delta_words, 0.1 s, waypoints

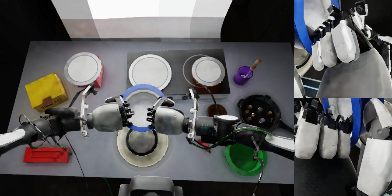R 30 747 241, -21 96 19, 98 21 4, 3, tips 44 86 62, 45 57 68, 26 75 5, 39 74 -10, 51 73 -28. L -112 748 246, 34 87 35, 94 -32 -12, 4, tips 20 -86 73, 20 -55 74, 18 -73 13, 35 -73 3, 51 -72 -7. Camera 870, -3 93 36, 100 4 0

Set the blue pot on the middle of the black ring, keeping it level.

R left 4 down 14 near 43 tipnear 2 close 3 L left 6 down 14 near 45 tipnear 1 cw 1 close 4t500499500i500500500
